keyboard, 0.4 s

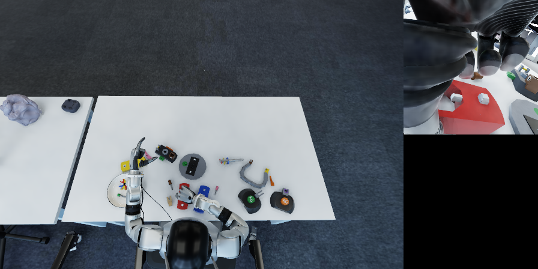R -70 1100 229, -18 98 2, -96 -18 24, 54, tips -36 61 134, -35 130 131, -32 75 77, -47 78 73, -57 81 60. L -216 843 376, 85 -3 52, -46 -52 72, 85, tips 4 49 135, 0 152 125, 14 81 76, 29 84 75, 42 84 66. Camera 1121, 2 88 48, 100 -2 0

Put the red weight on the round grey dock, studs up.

R> d1 r25 x45
